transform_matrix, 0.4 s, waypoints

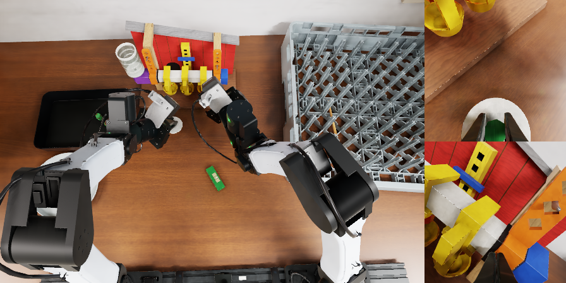R 499 -1 118, 94 30 -17, 34 -81 48, 3. L 420 128 58, 50 -56 -66, -72 -69 3, 15. Camera 70 27 792, 36 -1 -93, -4 -100 0
right matrix: -0.006 0.341 0.940 0.499 0.514 -0.806 0.295 -0.001 0.858 0.485 -0.171 0.118; gripper: 0.003
left matrix: 0.475 -0.721 0.504 0.420 -0.460 -0.692 -0.557 0.128 0.750 0.033 -0.661 0.058; gripper: 0.015

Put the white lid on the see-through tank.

right matrix: -0.005 0.340 0.940 0.499 0.514 -0.806 0.295 -0.001 0.858 0.485 -0.171 0.118; gripper: 0.002
left matrix: 0.596 -0.375 0.710 0.442 -0.212 -0.926 -0.312 0.181 0.775 0.036 -0.631 0.236; gripper: 0.000
